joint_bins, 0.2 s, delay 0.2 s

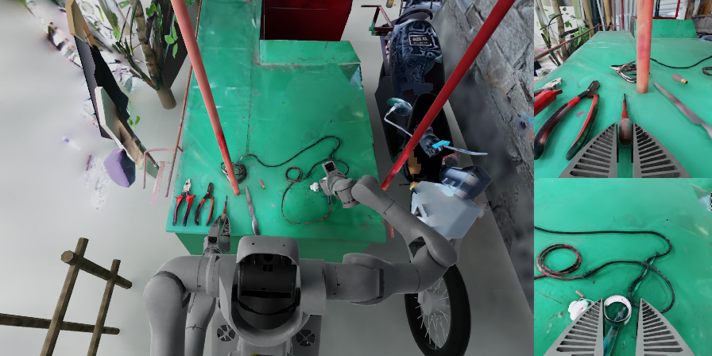R joints -29 -67 -32 -130 95 -60 -50, 522 -239 68, 59 2 -80, 39 -88 26, 50. L joints 116 -3 4 -136 5 7 0, 330 200 16, 89 -1 -46, -1 -100 0, 20. Camera -158 -4 1291, 48 2 -88, 5 -100 1

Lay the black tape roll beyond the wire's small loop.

130 126 122 132 121 132 138 48 131 128 130 124 128 130 130 76
